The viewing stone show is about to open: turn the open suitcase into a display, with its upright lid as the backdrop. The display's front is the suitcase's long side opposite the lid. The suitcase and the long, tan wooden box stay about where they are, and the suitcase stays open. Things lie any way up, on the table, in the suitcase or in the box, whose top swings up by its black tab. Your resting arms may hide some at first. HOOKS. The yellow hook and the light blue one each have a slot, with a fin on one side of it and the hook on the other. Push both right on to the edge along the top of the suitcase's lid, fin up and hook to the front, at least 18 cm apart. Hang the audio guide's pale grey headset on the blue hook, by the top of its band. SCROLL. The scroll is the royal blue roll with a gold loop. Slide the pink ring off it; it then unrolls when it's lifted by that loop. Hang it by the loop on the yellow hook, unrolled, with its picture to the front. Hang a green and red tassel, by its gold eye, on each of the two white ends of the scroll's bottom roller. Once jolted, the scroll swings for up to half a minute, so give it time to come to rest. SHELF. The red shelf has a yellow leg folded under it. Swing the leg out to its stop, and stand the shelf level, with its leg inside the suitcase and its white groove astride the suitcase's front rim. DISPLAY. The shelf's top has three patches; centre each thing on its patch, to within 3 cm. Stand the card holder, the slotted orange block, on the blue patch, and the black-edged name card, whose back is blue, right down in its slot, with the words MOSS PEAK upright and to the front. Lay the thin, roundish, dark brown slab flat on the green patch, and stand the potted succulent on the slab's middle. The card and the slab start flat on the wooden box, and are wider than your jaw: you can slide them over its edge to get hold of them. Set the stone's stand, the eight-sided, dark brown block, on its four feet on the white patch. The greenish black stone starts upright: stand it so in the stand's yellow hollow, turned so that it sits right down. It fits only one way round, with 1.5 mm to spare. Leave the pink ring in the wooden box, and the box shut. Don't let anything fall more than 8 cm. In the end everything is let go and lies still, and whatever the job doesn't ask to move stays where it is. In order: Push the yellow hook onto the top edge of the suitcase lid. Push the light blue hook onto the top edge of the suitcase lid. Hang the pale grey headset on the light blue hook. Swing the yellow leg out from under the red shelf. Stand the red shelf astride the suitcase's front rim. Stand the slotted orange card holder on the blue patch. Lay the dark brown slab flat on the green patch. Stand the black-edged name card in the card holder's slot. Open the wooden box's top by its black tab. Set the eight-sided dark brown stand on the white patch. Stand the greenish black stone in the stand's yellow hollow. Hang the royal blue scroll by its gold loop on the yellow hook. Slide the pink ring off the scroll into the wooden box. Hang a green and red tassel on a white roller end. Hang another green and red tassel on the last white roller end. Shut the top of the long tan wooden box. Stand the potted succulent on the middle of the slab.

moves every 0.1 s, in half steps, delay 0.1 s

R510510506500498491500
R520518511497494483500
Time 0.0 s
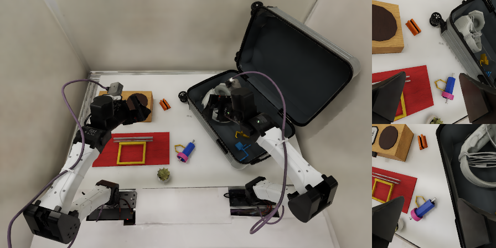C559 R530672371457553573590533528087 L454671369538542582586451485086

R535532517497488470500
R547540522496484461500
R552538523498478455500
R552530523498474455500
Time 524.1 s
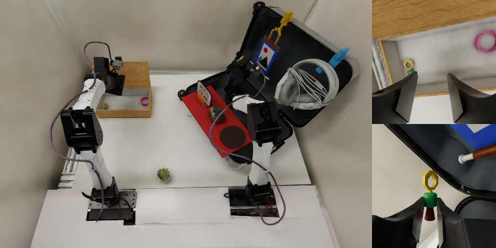C559 R568679451541493591560577479020 L409703419495581559599512491048

L429530455466462517500
L440526456469470518500
L449520458472476516500
L456512463478482515500
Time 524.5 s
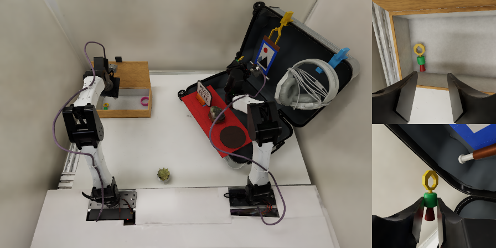C559 R568679451541493591560577479020 L401709415481587546598519505048

L462508469482484513500
L465506471484488512500
L467504475484488509500
L468504477484490509500
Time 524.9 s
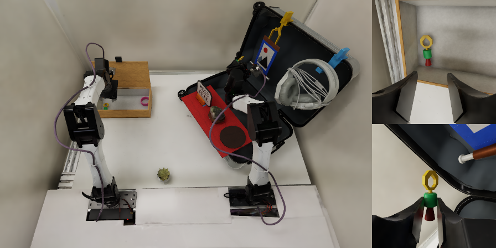C559 R568679451541493591560577479020 L398711412475588539597524509048

L468504477484490509500
L471502477486492508500
L478500481488494507500
L483496482491496505500
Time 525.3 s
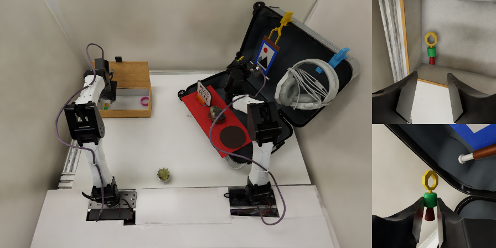C559 R568679451541493591560577479020 L396713411471589534596527511048

L485492486493496504500
L486492487493498504500
L486492487495498503500
L489492488495498503500
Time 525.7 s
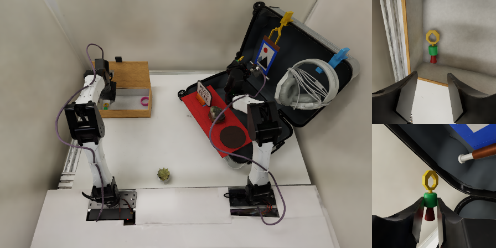C559 R568679451541493591560577479019 L395712410470589533595528511048

L491498489
L496498493
hold
hold
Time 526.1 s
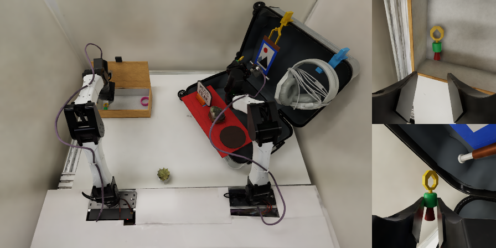C559 R568679451541494591560577479020 L394712409469590531595529512048

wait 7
R505500502
R514502504500502500490
R522504506500504500490
R527506508
R527508508499506498490
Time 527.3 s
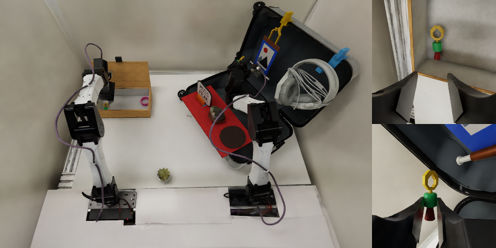C559 R570679451542494591559577478019 L394712409469590531595529512048

R518508508
R515510510
R515510510501504497490
R520512511
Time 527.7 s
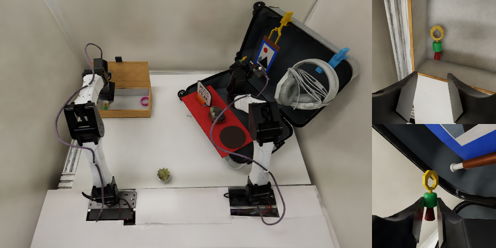C559 R572679452543494590559577477019 L394712409469590531595529512048

R525512511501506497490
R519506510
R511498507
R506494506
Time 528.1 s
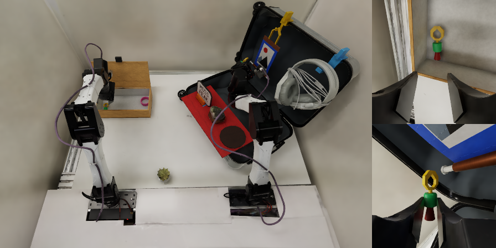C559 R574682452544495589559577475019 L394712409469590531595529512048

R505494504
R506496506
R505496504
R505496504
R504496502
R504496502
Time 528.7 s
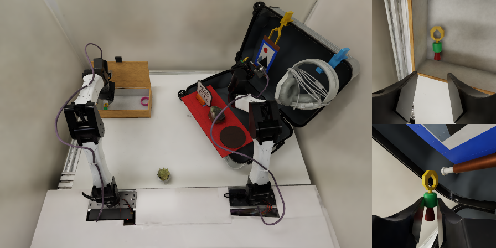C559 R575681453545494589559577475019 L394712409469590531595529512048

R503496501
hold
hold
hold
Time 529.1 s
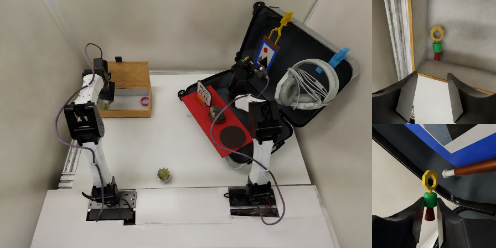C559 R575681453545493589560577476019 L394712409469590531595529512048

hold
R499504503499500503490
R498504505500500504490
R498504505
R499504503
R498506501
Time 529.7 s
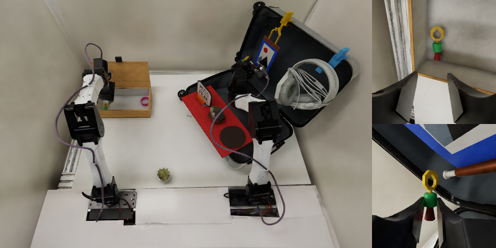C559 R575681454546492589559577476019 L394712409469590531595529512048

R500504500
R498504501
R500506500
R500506500
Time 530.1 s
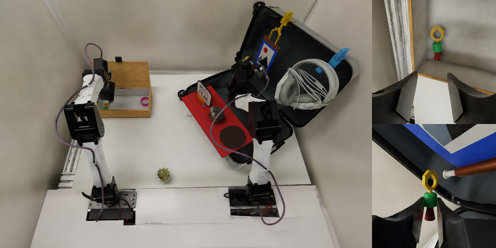C559 R575680454546492589558578477019 L394712409469590531595529512048

R500506500
R500506500
R500504500
hold
